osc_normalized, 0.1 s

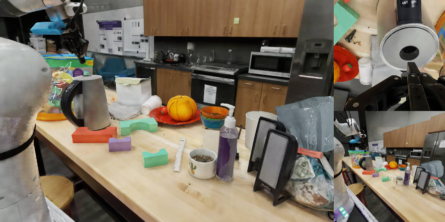R 435 376 290, 37 7 -93, -13 99 2, 0. Camera -91 -404 376, 77 54 -33, 57 -82 -1

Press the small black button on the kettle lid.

[-0.001, 0.002, 0.002, 0.000, 0.000, 0.000, 0.99]
